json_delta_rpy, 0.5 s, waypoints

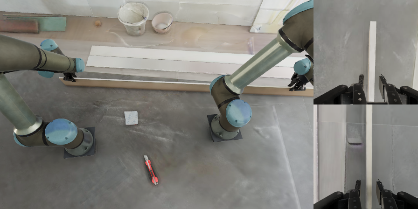R 220 -918 100, 0 0 -100, -99 17 0, 29. L 456 496 99, 0 0 -100, 99 -16 0, 29. Camera -281 -13 1122, 42 -3 -91, -10 -99 -2

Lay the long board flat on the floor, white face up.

{"right": {"position": {"x": 0.0, "y": 0.0, "z": -14.0}, "rotation": {"roll": -0.3, "pitch": 0.0, "yaw": -0.2}, "grip": 0.00}, "left": {"position": {"x": 0.0, "y": 0.0, "z": -14.0}, "rotation": {"roll": 0.0, "pitch": 0.4, "yaw": -0.1}, "grip": 0.00}}
